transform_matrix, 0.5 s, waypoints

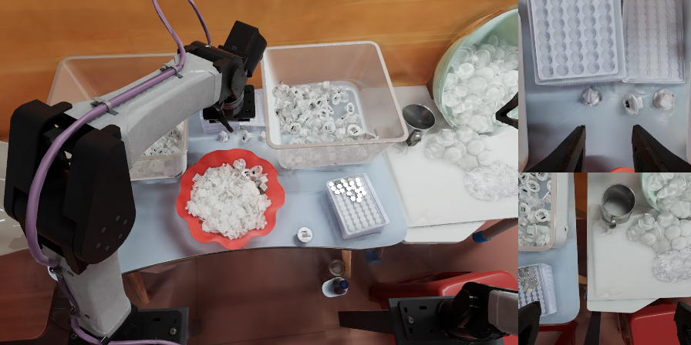R 274 -353 314, 47 0 -88, 2 -100 1, 90. L 432 114 127, 43 3 -90, 4 -100 -1, 31. Camera 23 78 652, 44 -4 -90, -4 -100 2
right matrix: 0.882 0.021 0.471 0.274 0.025 -1.000 -0.002 -0.353 0.470 0.013 -0.882 0.314; gripper: 0.090
left matrix: 0.903 0.037 0.427 0.432 0.029 -0.999 0.026 0.114 0.428 -0.011 -0.904 0.127; gripper: 0.031

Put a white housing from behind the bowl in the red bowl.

left matrix: 0.921 0.110 0.374 0.433 0.106 -0.994 0.031 0.129 0.375 0.011 -0.927 0.062; gripper: 0.030
